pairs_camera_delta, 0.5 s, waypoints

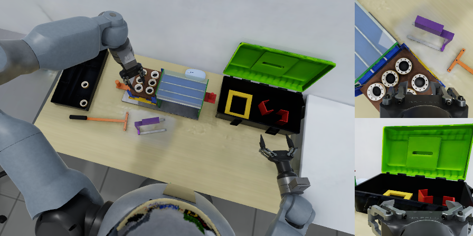R 403 68 852, -2 -84 55, 100 -2 1, 103. L -170 -139 884, 10 44 89, -86 48 -15, 47. Camera 948, 0 -31 -95

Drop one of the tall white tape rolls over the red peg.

L: position x=+0 y=+2 z=+2 rotation rx=-0.1 ry=-0.1 rz=+0.1 grip=-44
